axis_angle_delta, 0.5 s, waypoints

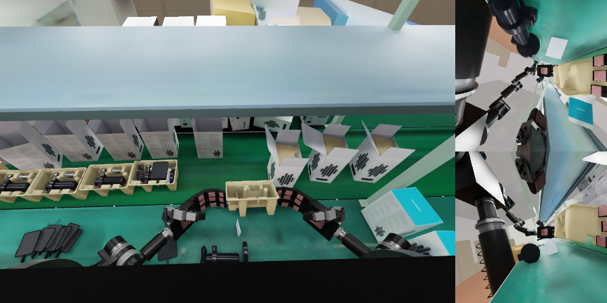R 383 -291 176, 50 54 67, 16 71 -69, 117, tips -39 84 166, 71 205 221, 74 227 192, 64 253 167. L 390 56 173, 43 -54 72, -17 73 66, 117, tips -34 -92 163, 58 -213 207, 57 -235 178, 54 -257 149. Base. Camera 114 -1 938, 61 -2 -79, -3 -100 1

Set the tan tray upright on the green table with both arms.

right position: -1.3 -0.8 -1.6; rotation: 0.02 -1.00 0.00 4.6; thumb: 0.0 0.0 0.0; index: 0.0 0.0 0.0; middle: 0.0 0.0 0.0; ring: 0.0 0.0 0.0
left position: -1.3 -0.7 -1.5; rotation: -0.05 -1.00 0.05 4.8; thumb: 0.0 0.0 -0.1; index: 0.0 0.0 0.0; middle: 0.0 0.0 0.0; ring: 0.1 0.1 0.0
base: 0.0 0.0 0.0
